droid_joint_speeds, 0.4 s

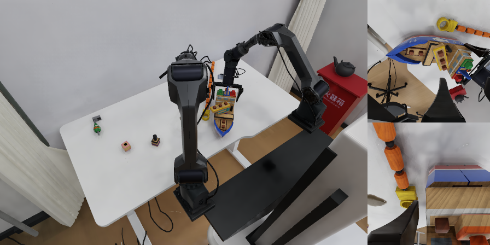R joints 8 140 -85 27 59 33, 342 -178 76, -34 35 -87, -70 -71 -1, 114. L joints -32 106 -74 -28 47 -78, 300 11 261, 1 -45 -89, 88 -42 22, 52. Camera -257 508 932, 53 -37 -77, -57 -82 0

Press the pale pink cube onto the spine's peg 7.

[0.00, 0.01, 0.00, 0.00, 0.00, 0.00, 0.08, 0.00, 0.00, 0.00, 0.00, 0.00, 0.00, 0.59]
